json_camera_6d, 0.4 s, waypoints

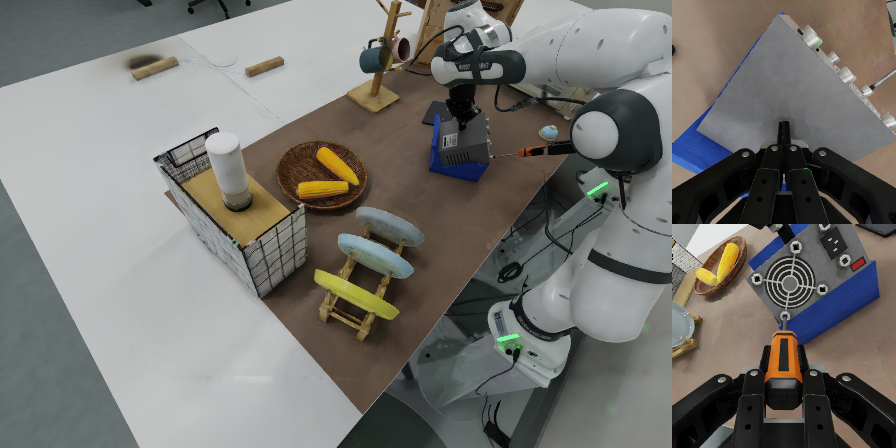R 593 -216 902, -87 6 48, 44 -29 85, 25. L 405 -312 974, 30 60 74, 43 61 -67, 0. Camera 743, 8 -55 -83
{"right": {"position": [0.593, -0.216, 0.902], "rotation": [-0.193, -0.955, -0.226, 0.444, -0.291, 0.847], "gripper": 0.025}, "left": {"position": [0.405, -0.312, 0.974], "rotation": [0.852, -0.519, 0.077, 0.431, 0.608, -0.667], "gripper": 0.000}}

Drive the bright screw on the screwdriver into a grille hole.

{"right": {"position": [0.590, -0.217, 0.900], "rotation": [0.130, -0.920, 0.370, 0.492, 0.384, 0.781], "gripper": 0.000}, "left": {"position": [0.412, -0.305, 0.977], "rotation": [0.853, -0.516, 0.076, 0.422, 0.598, -0.682], "gripper": 0.000}}
